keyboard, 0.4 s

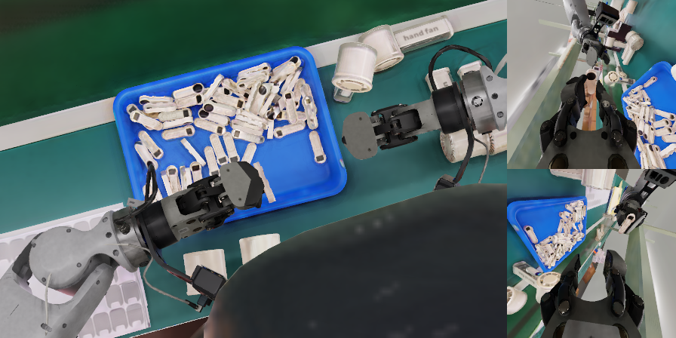R 131 811 176, -89 41 -20, -36 -90 -25, 44. L 2 781 110, 92 -4 39, 12 98 -17, 15. Camera 1022, 0 99 17, 100 0 0

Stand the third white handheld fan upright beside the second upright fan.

R> d26 f11 w19 i3 e1 l9 L> a8 r2 k8 q3 l3 x15
